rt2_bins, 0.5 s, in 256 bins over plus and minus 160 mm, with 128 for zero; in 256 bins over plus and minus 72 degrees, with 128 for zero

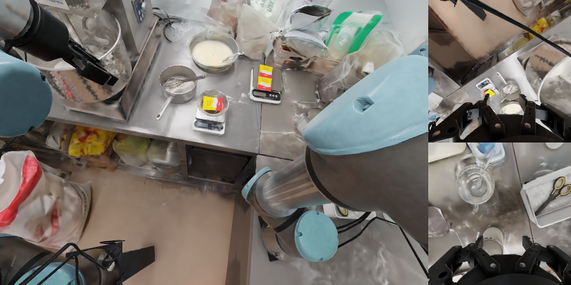R 336 -583 145, 4 3 -100, -83 55 -2, 87. L 433 151 371, 25 -36 -90, 82 57 0, 68. Camera 57 -2 740, 40 -16 -90, -18 -98 10

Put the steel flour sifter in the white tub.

0 133 129 114 127 128 129 0 128 128 128 128 128 128 56
